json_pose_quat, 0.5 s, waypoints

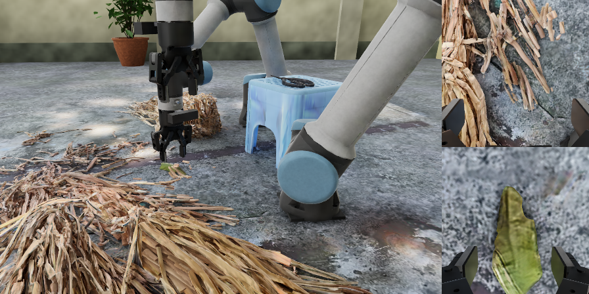R 358 121 52, 0 0 -100, 81 58 0, 60. L 323 381 299, -1 0 -100, -66 -75 1, 85. Camera 297 1131 455, -8 -93 -35, -100 9 0
{"right": {"position": [0.358, 0.121, 0.052], "rotation": [0.000, 0.458, 0.889, 0.001], "gripper": 0.060}, "left": {"position": [0.323, 0.381, 0.299], "rotation": [0.003, 0.936, -0.353, -0.005], "gripper": 0.085}}

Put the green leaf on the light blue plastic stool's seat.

{"right": {"position": [0.358, 0.123, 0.019]}}
